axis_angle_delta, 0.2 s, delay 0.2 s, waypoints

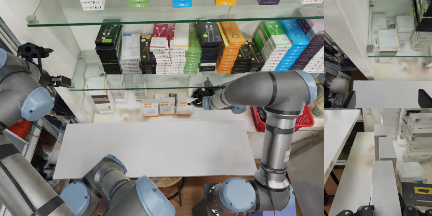R 561 -204 151, 2 87 -50, 100 -3 0, 32. L 370 368 559, 48 2 -87, 1 -100 -2, 88. Camera -114 -28 1127, 54 -1 -84, -3 -100 -1

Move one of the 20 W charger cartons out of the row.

right position: 0.0 0.0 0.9; rotation: -0.63 0.70 0.33 0.3; gripper: 0.0
